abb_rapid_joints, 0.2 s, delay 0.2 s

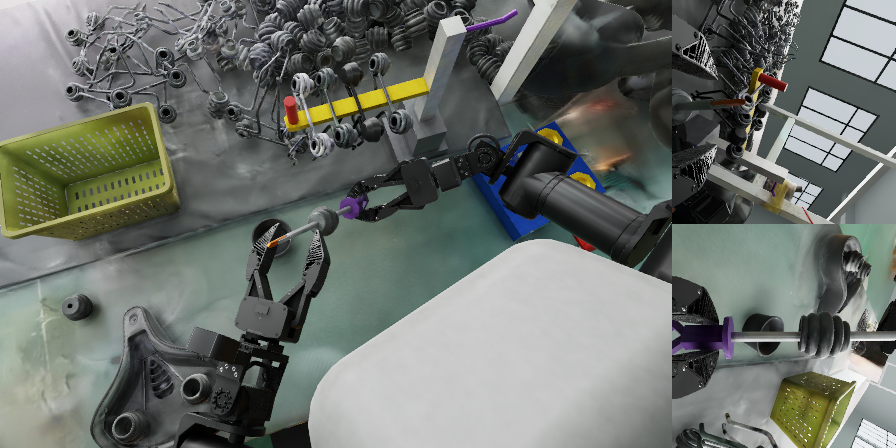R joints -28 -37 52 -65 -12 -35 51, 408 -54 82, 7 91 -41, 94 8 33, 23. L joints 36 28 -19 -128 31 -9 -5, 347 57 243, 84 -54 1, -50 -77 39, 64. Camera 152 58 894, 27 -9 -96, -30 -95 0
T_ROB_R: MoveAbsJ [-28.0,-36.9,51.7,-64.8,-11.7,-34.6,50.9], vmax, fine, tool0;
T_ROB_R: g_MoveTo 23.5;
T_ROB_L: MoveAbsJ [36.5,28.5,-19.1,-127.6,31.1,-9.3,-4.7], vmax, fine, tool0;
T_ROB_L: g_MoveTo 64.3;

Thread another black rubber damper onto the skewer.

T_ROB_R: g_MoveTo 0.0;
T_ROB_L: MoveAbsJ [45.3,31.7,-16.0,-129.3,31.5,-15.6,-6.4], vmax, fine, tool0;
T_ROB_L: g_MoveTo 65.7;
